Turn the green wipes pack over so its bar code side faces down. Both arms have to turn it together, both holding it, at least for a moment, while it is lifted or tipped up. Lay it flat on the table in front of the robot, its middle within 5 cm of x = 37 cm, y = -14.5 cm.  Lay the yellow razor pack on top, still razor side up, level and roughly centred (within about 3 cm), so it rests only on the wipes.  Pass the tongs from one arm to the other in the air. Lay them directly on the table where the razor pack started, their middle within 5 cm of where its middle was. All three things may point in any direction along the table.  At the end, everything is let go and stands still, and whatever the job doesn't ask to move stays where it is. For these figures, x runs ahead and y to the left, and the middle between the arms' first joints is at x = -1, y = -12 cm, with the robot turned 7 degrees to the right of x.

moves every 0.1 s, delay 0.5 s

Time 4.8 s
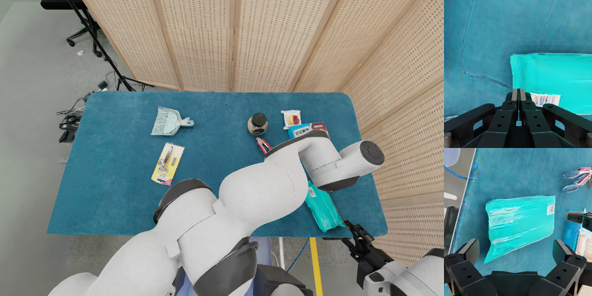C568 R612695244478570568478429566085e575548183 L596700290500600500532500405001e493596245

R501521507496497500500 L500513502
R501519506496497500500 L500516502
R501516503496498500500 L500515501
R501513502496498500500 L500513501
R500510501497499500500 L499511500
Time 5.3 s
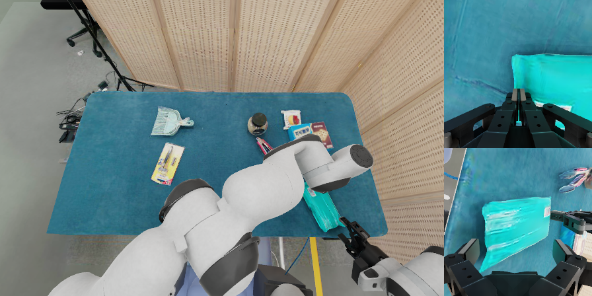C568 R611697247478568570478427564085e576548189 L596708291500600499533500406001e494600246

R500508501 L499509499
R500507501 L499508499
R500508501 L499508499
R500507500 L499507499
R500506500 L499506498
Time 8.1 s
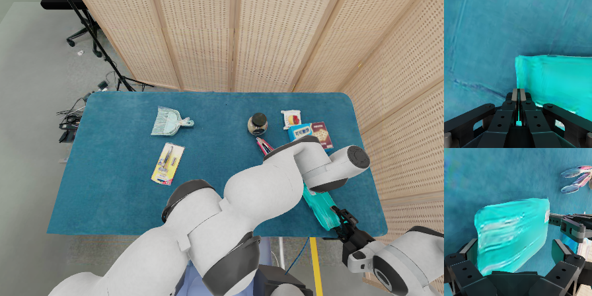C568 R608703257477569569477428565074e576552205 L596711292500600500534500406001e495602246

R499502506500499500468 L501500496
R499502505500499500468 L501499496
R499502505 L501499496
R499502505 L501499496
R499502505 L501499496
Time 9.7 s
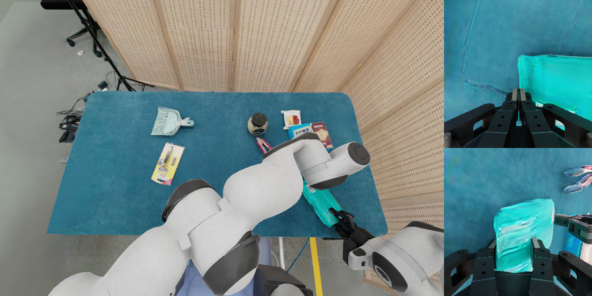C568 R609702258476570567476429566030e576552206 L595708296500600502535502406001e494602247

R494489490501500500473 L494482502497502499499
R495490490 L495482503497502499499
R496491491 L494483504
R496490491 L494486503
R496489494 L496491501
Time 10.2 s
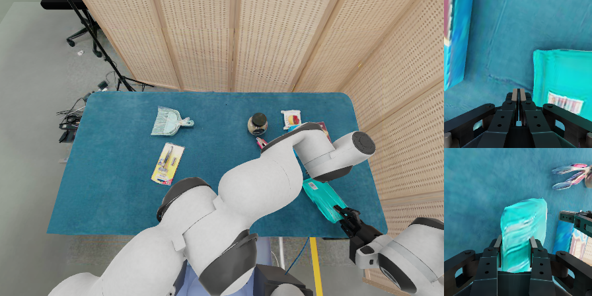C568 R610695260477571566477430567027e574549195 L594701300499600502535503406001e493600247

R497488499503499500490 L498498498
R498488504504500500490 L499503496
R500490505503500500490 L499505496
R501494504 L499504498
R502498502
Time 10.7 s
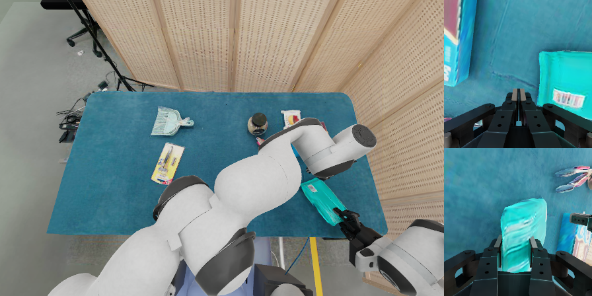C568 R609696257476572565477431569027e574548192 L593697301500600500534500406001e492598248

R502501500
R502503499 L501499502
R502503499 L501499502
R502503499 L501499502
R501503499
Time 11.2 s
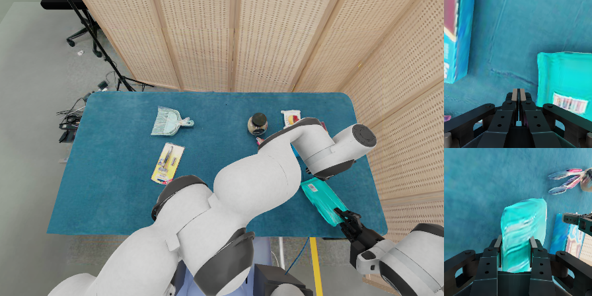C568 R608692258476570567476429566026e574548186 L592697300499600499533499406001e491598248

R501503500
R500503500
R500503500
R500503500
R500503500 L492491500501492496540
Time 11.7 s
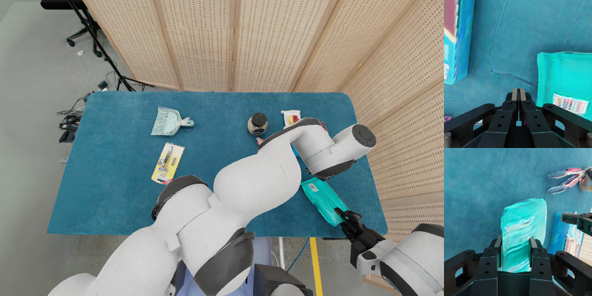C568 R608692258476570567477429566026e574547186 L592697300499600499533499406001e491597248

R500503500 L485482499501485492540
R500503500 L470464496499472486540
R500502501 L455449494497463481540
R501490502 L441438490493456478540
R501478502 L432434485491453476540
R496459505503495499490 L425441480487453476531
R490441510508490497490 L423451478484454475519
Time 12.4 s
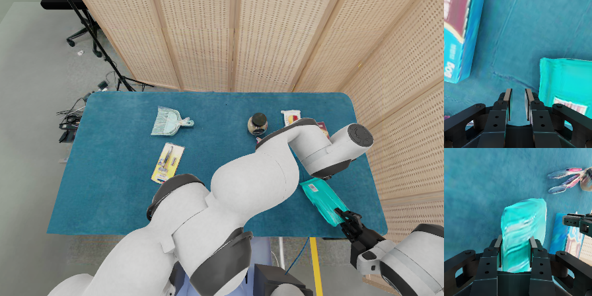C568 R608692257476570567477429566026e574547186 L593695301506600500542498409022e488592247

R479425516517479494490 L425467478482459477506
R480437513517484495490 L441483482487471484500
R471435512521477494490 L449490486487476486500
R475455506516483496490 L465492488489481487500
R463456511520476495490 L465490490487481485500
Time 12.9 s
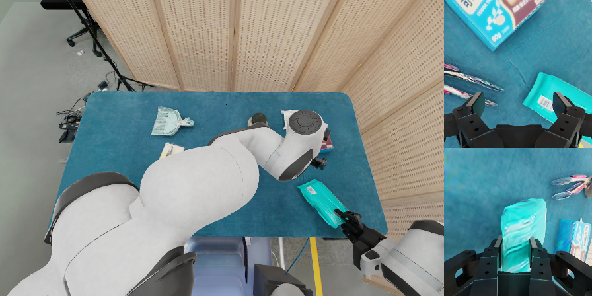C568 R607691256472573562473432568026e573547182 L576672303540592501580466450082e467567241

R471469509516483496490 L471489492488484486500
R461465514520476495490e496507476 L460487491484481482500
R470472511516482496490e497505481 L471486492487486485500
R457473518522476494490 L459483491482483480500
R448473525528470493490 L449480490476479475500
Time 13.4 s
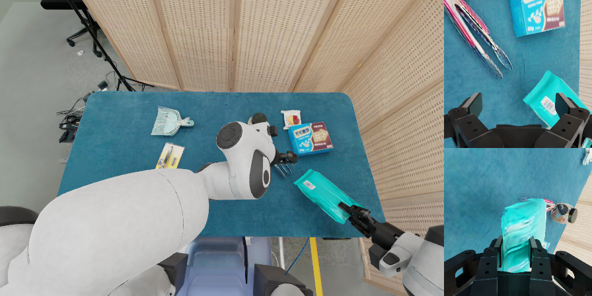C568 R601672261459566563453426547026e568548162 L552666299559581505581441495085e450554228

R435474532535466493490 L437479488469476471500
R428477538538465495490 L427479489466475469500
R427482540540467496490 L425478489462477468500
R429488540541469496490 L428478489459479467500
R432493540542471497490 L431478490457483466500
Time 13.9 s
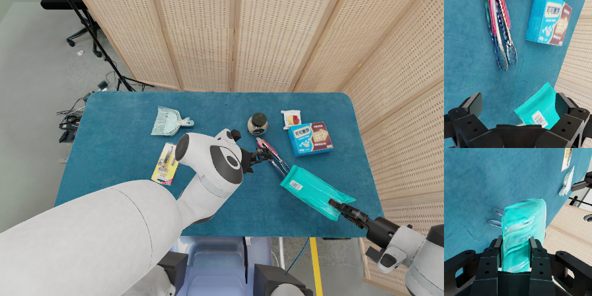C568 R589665265445557560439423517026e568549159 L535665297574567506562429532085e446550218

R434496541543473497490 L431480491455487465500
R435497542545476498490 L435483492456493466500
R436498544546478499490 L438487495458496467500
R441500541543482500490 L453492499467499472500
R445501539540485501490 L466495502475502477500
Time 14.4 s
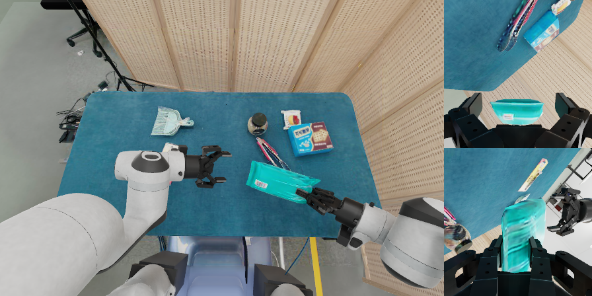C568 R560657276421534551441435452026e574549169 L505660294592538510516441580085e443547209

R458501533532490502490 L484496505485505484500
R469498528526493502490 L496496506492506490500
R485495521517498502490 L502496506497506494500
R495491516511501502490 L503495504499506496500
R501488513508503502490 L503495503499506496500
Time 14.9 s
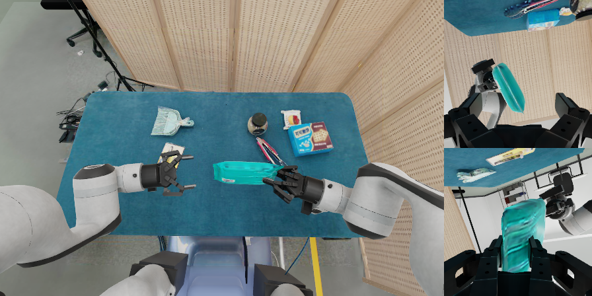C568 R533654287407510535464475410026e566549201 L478655290599509514487489599085e430548217

R502487511506504502490 L503495502500506496500
R502487510506504502490 L502496503500505497500
R502488510505504502490 L502499503500504498500
R501489507504503502490 L501501502
R501492504503502501490
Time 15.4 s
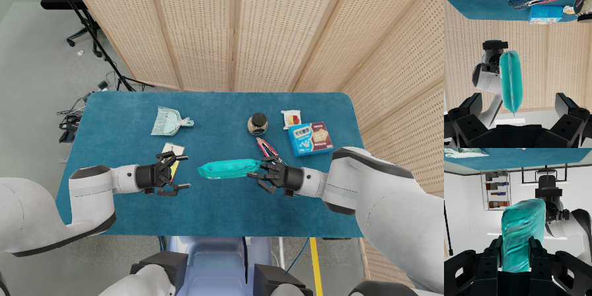C568 R523657292403503525475495403026e557555218 L475655291599502514486500599085e424551222

R499495502
R498496500
R498497499
R498497499
R500498499
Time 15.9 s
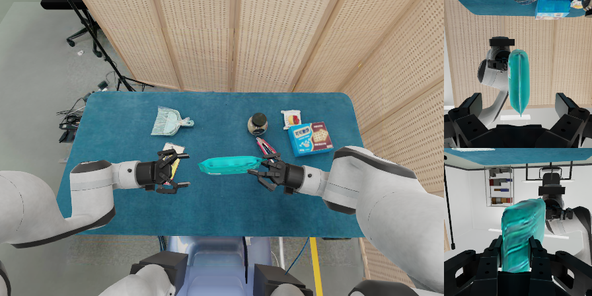C568 R524655295404501528472499404026e557555218 L476654291600500509491500600085e422552225

hold
hold
hold
R500501498
R500501498
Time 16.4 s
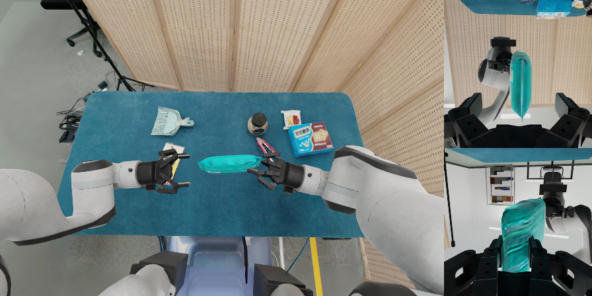C568 R523654295404500528472500404026e557555217 L476654292600499508492501600085e421552226

R500501498
hold
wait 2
L501500498
hold
hold
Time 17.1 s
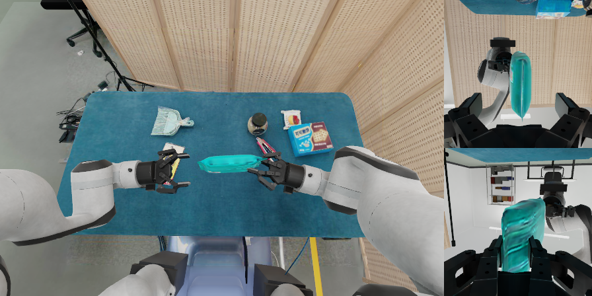C568 R524654295404500528472500404026e557555217 L476654292600499508492500600085e421552226

hold
hold
hold
hold
L513498504500501501500
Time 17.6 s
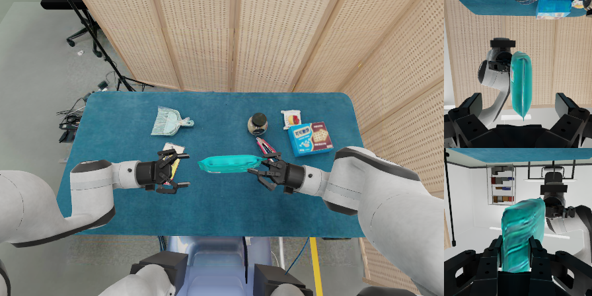C568 R524654295404500529471500404026e557555217 L476654291600500508492500600085e422552225

L526496507500502503500
L539496510500502504500
L547497512500501504500
L546499511499500503500
L542500509
L526502508
L514502507498498501500
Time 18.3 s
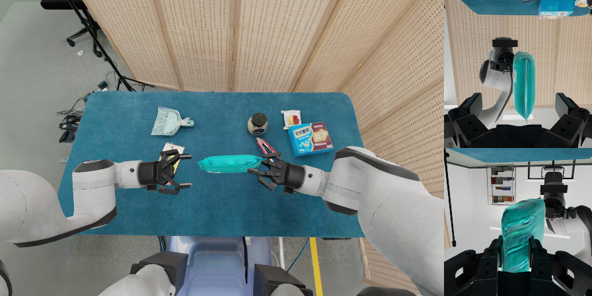C568 R524654295404500529471500404026e557555217 L479653291600500506494499600085e423552225

L505502507498497501500
L502502507498497501500
L502502507498497501500
L502502507498497501500
L502501505
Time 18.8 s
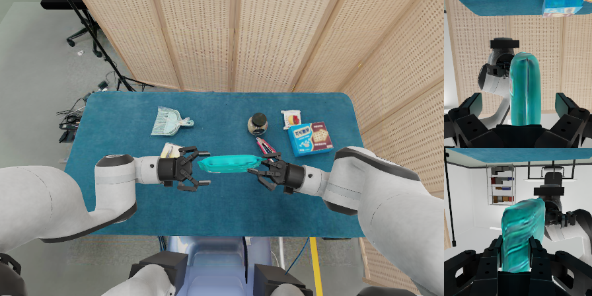C568 R524654295404500529471500404026e557555217 L493653292600502503497498600085e428551224

L503501503
L502500501
hold
hold
hold
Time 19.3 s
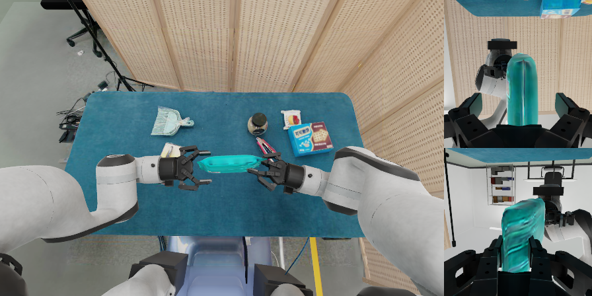C568 R524654295404500529471500404026e557555217 L494653293600503505495498600085e429551224

hold
hold
hold
hold
L500500500500500500460
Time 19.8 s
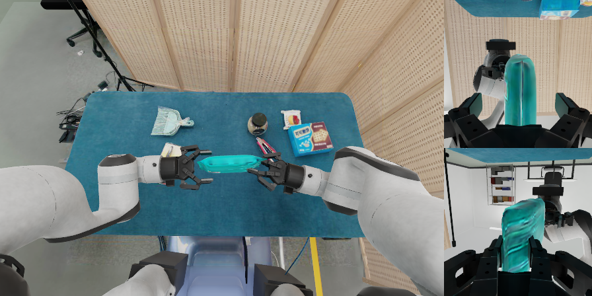C568 R524654295404500529471500404026e557555217 L494653294600503506494499600085e429551224

L500500500500500500460
L500500500500500500460
L500500500500500500460
L500500500500500500460
L500500500500500500460
L500500500500500500474
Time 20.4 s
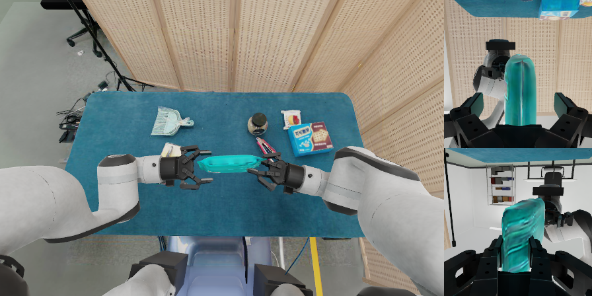C568 R524654295404500529471500404026e557555217 L494653294600503506494499600074e429551224

L500500500500500500476
L500500500500500500477
L500500500500501500477
hold
hold
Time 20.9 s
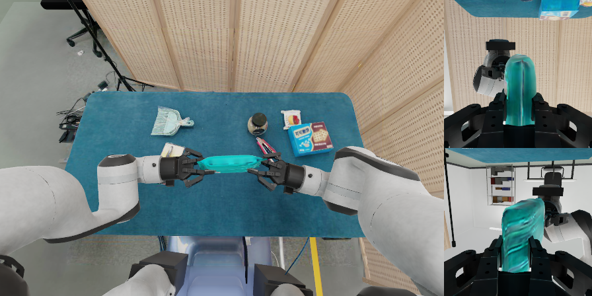C568 R524654295404500529471500404025e557555217 L494653294600503506494499600023e429551224

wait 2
R500500501508500501490 L500500500508501500490
R500500501516501502490 L500500500516501501490
R500501501528501502490 L500500500528502502490
R499503501536501504490 L500501500536502503490
R499505503543502505490 L499503500543501504490
R498507504548502506490 L498505501548501504490
R497508505552502506490 L498505501552501505490
R497507505554502507490 L498505501554501505490
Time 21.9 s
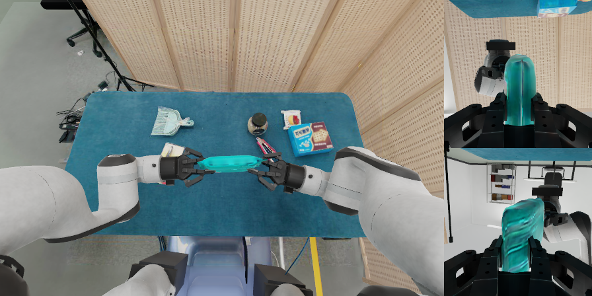C568 R524653295404498528472508404025e557555218 L494652294600503506495491599022e429551224

R497507505554502507490 L498505501554501505490
R498506505553501507490 L498505501553501505490
R499505505550501506490 L500505500550502504490
R500504504547501506490 L501505499547502504490
R501503504541501505490 L502505499541502504490
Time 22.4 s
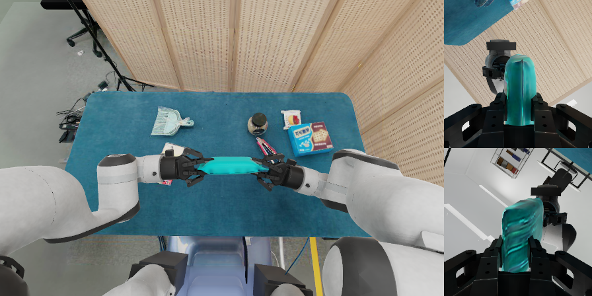C568 R524653294405481523470559425025e556562229 L495652293600502505497438578022e429551224

R501503503535500505490 L502505499535502503490
R501503503523500504490 L502505499523502502490
R502502502514500503490 L502505498513502502490
R502502501507499503490 L503506498507501501490
R502503500504500503490 L503506497504502501490
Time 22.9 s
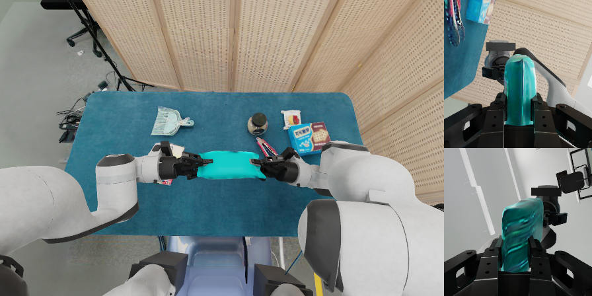C568 R523654295406467507466591475025e556574242 L494652294600502506501403525022e429551224

R502503499503500503490 L503506496503501501490
R502503499503500503490 L503506496503501501490
R502503499502499503490 L502506496
R501502500 L502506497
L501504497
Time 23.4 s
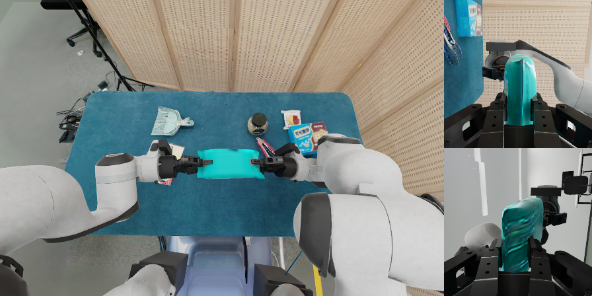C568 R523654296406465500465594497025e556578245 L493652295600502506502400502022e429551224

L500503497
R500497500 L500502498
R500496500 L500502498
R500496500 L500502498
R500496500 L500502498
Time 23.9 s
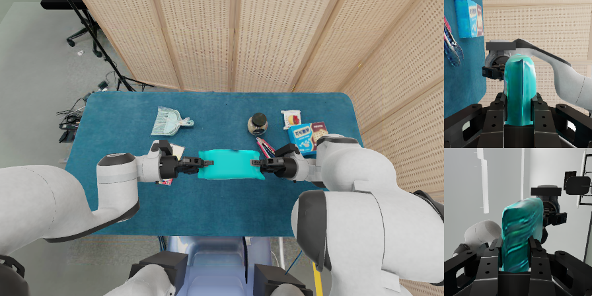C568 R524655295407464499464593500025e556580246 L494653294600504505504400499022e430551224

R500496500 L500502498
R500496500 L500501498
R500496500 L500501498
R500496501
R500496501
R500496501
R500496501
R500496501
R500496501500501500540
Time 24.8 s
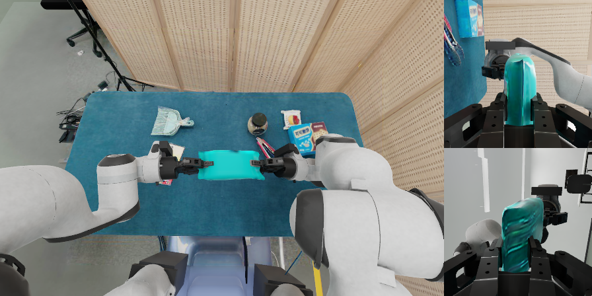C568 R524656295407463498463593499025e556581247 L494653294600503506503400499022e429551224

R500496501500501500540
R500496501500501500540
R499501502500501498534
R498506502500502497522
R498510502500502497509 L499498504
R498513501499502497500 L499497505
R498512501499502497500 L499496505
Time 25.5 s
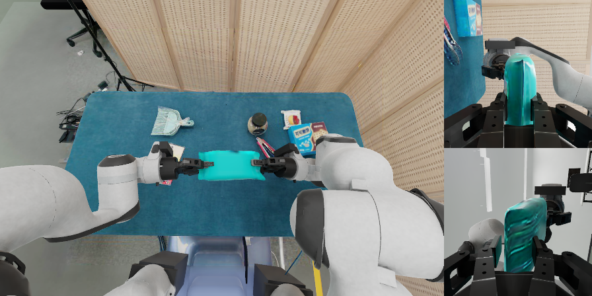C568 R524654295408461497461592498042e556581247 L494653293600502505502400499022e429551225

R499511500499502498500 L499495505
R499509499 L500494505
R499507498 L500493505
R499505498 L500494504
R499504499 L500494503
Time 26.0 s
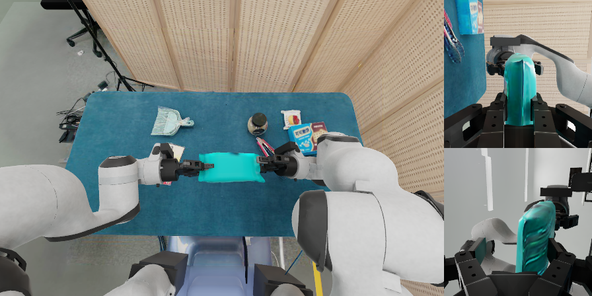C568 R524652296408462497462592499070e556580246 L494655292600503505503400500022e429551225

R499503500 L501495501
R499502500 L501496500
R511506500 L500497500
R522511501 L500497500
R544519502 L500497500
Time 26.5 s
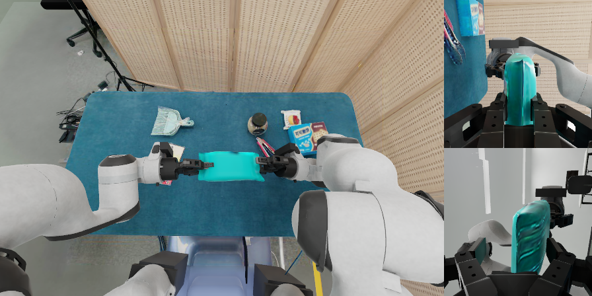C568 R524654295407463499463593498070e556580246 L494654293600503505504400499022e429551225

R562527502 L500497500
R563527503491496492506 L500510497499499504490
R557526504480494485506 L500523493499499508490
R542520506469495479505 L501547487498498516490
R530515507462496475500 L503566480498498522490
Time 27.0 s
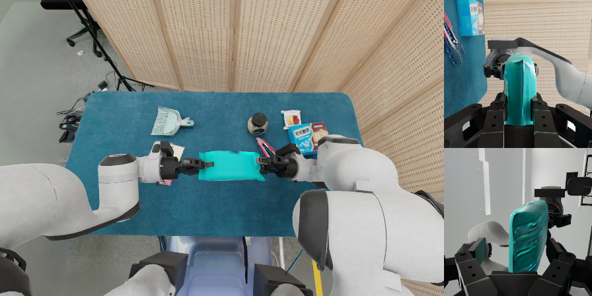C568 R526655296407463501463593499070e557580247 L494654294600503505503400499022e429551225

R522510507458499474500 L504579474498499526490
R518506505457502474500 L505585471498499528490
R516505503456507475500 L505578475499498524490
R516507500456510476500 L505571479499499520490
R515510498457515478500 L503559486500500512538
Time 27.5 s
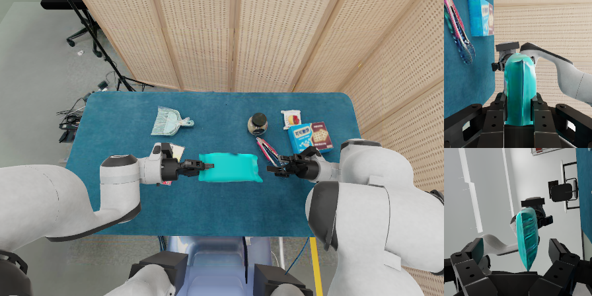C568 R546665299403477510475595479076e564584249 L494660293599512506512401501022e430551225

R514513496458518479500 L500552492500500506538
R511514495459522480500 L496544497501500502538
R509514493460524481500e489462452 L492541500501500501527
R507514493462527483500e492465451 L489538502501500500515
R507513493465530484500 L487537502
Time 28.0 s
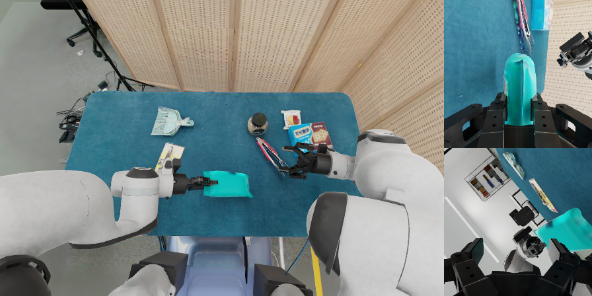C568 R555672306404518521498572431076e558573240 L495686284590544507544410505022e433552227

R508513493468533485500 L487535501
R508515493470535485500 L487535499
R507517494472537485500 L490529498
R507519496475539486500 L493524497
R507518498479537487500 L494520496
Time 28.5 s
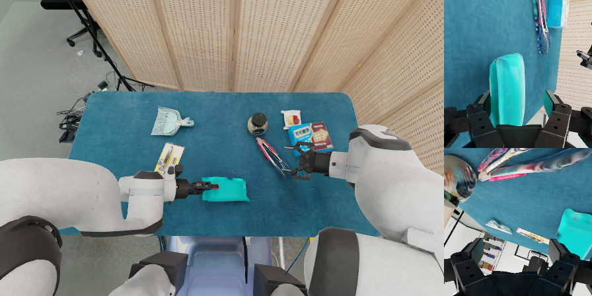C568 R561682309423555532482529406076e551562228 L493696283588546507546411505060e430556236

R508517500484536488500 L495518496501503502500
R508513501489529490500 L495517496501503502500
R509512502493522492500e481507504 L495517496501503502500
R508509503496513495500e487507506 L496516496
R507507503498507496500 L498512497
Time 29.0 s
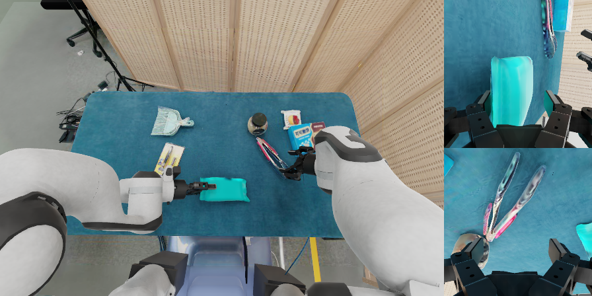C568 R565690308455582535440502420076e545557218 L491701283589545509545411506060e427560242

R506504504499503498500 L499508498
R505503504 L500504499
R504502504
R504502504 L501497500
R504502504 L500496500
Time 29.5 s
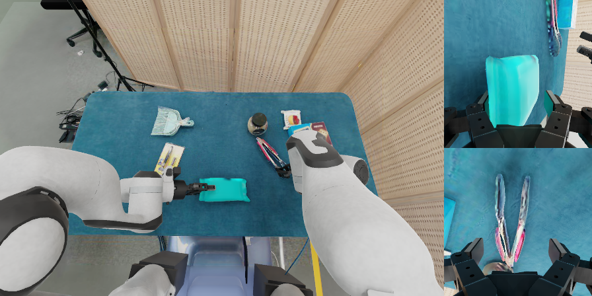C568 R566694308474590536418499443076e539557217 L490704283588547508547412504060e426561244

R503501505 L500496500
R502500505 L500496500
R501500505 L500496499
R500500504 L500496499
L500496499
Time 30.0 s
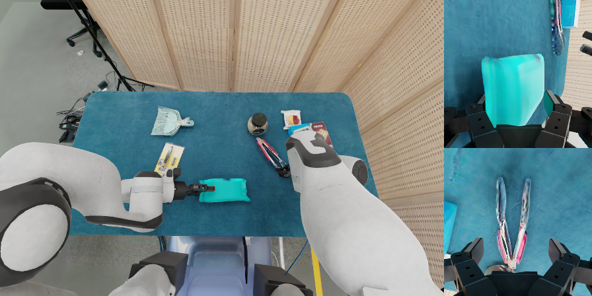C568 R566695307476590536417499445076e538558217 L489706283588547507546411504060e425563247

L500496499
L501496499
R498500499 L501497498
L501498497
L501499497
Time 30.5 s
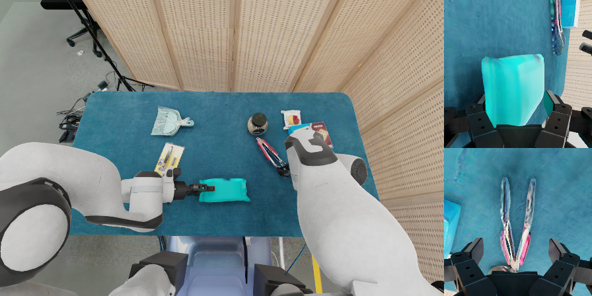C568 R568695309477591536417501445076e537559218 L489706283588547507546412504060e425563247

L501500497
L501500498
hold
hold
hold
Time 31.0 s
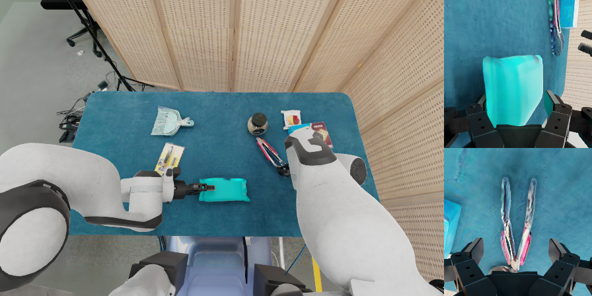C568 R567695309477591536417501445076e537559218 L489705283588547507547412503060e425563246

hold
L490499499
L480498498
L468494497
L460490497
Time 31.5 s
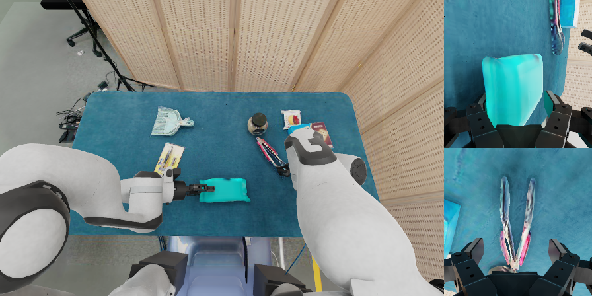C568 R567695309477591535417500445076e537559218 L489705282588547507547412504060e425562245

L456475501500498500472
L456461504501498501472
L454460518504501513474
L452465529506504526490
L450473540507507536500
L449478546508509540500
L452485551507510540500
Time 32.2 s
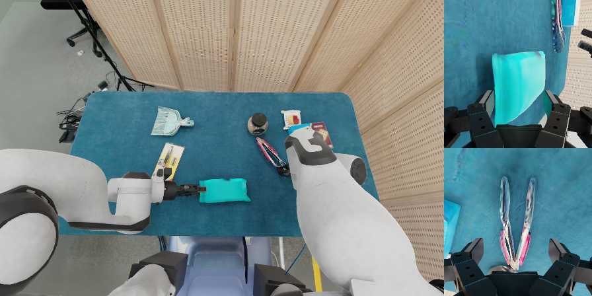C568 R567695309477591535417500445076e537559218 L479702282588548505548412504050e424559240

L453492553506511539500
L453504553505512538500
L454514552503512536500
L468517540502509524500
L472527537500508520500
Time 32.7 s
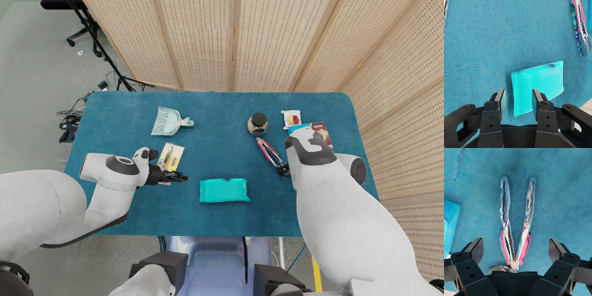C568 R567695309477591535417500445076e537559218 L461691293565576503576435494032e432550222

L470536537498509521500
L472537534498507519500
L479535532498506514500
L488529524498504507500
L492522517498502503500
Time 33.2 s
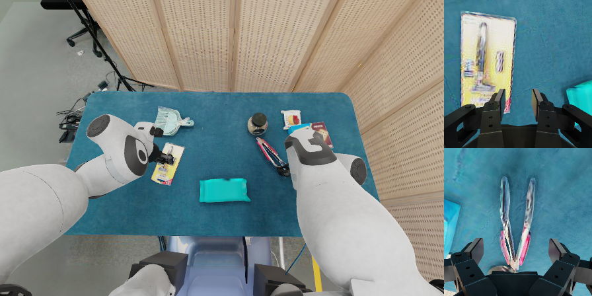C568 R567695309477591535417500445076e537559218 L445687309522598502595479478032e435549220

L493517512
L493514509
L494513508
L494513508
L496512507
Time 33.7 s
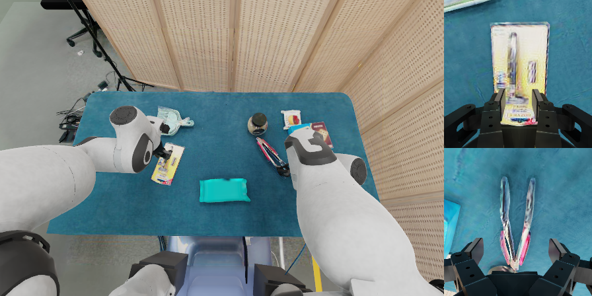C568 R567695309477591535417500445076e537559218 L438694317501600500596499471032e433553230

L498511506
L500507504
L501503502
hold
L500496499
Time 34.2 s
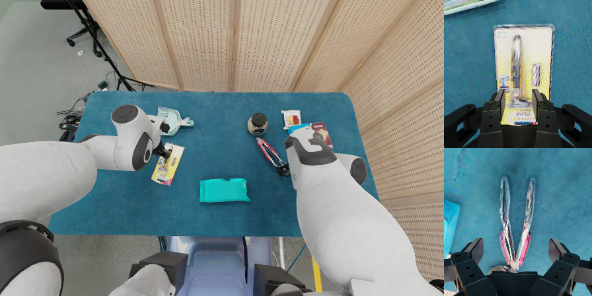C568 R567695309477591535417500445076e537559218 L436695318500600500596500471032e432554233

L499496499
L499496498
L499496498
L499496498
L499496498
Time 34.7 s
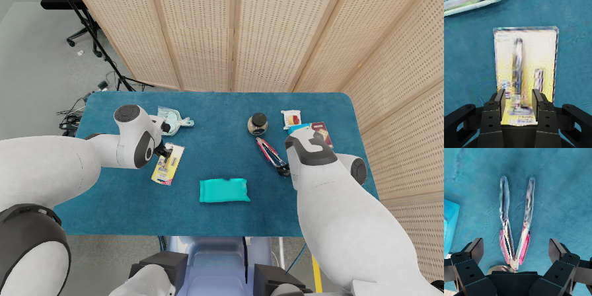C568 R567695309476590536417500445076e537559218 L436699320500600498596499470032e431556236

L499496498
L499497497
L499498497
L500499496
L500500495
L500501496
L500500497
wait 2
